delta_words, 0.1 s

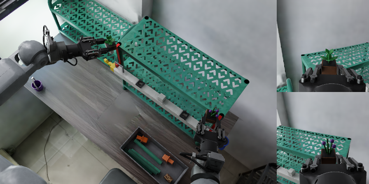R 245 810 295, 25 41 88, 96 -1 -27, 38. L -110 816 597, 91 22 35, 36 0 -93, 38. Camera 1320, 0 90 43, 100 0 0

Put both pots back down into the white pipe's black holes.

R left 14 down 29 away 7 tipnear 1 ccw 4 close 38 L right 10 down 25 near 18 ccw 1 close 38
